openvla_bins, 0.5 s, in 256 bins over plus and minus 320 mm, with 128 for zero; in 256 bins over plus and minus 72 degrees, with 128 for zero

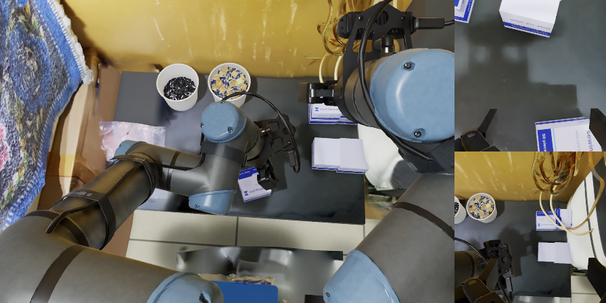R 179 -89 643, 6 -15 99, 100 2 -6, 88. L 103 26 1003, 38 25 89, 18 92 -34, 87. Camera 1028, -3 -32 -95

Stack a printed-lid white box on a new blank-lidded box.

128 128 128 128 128 128 255 110 143 126 132 134 117 254
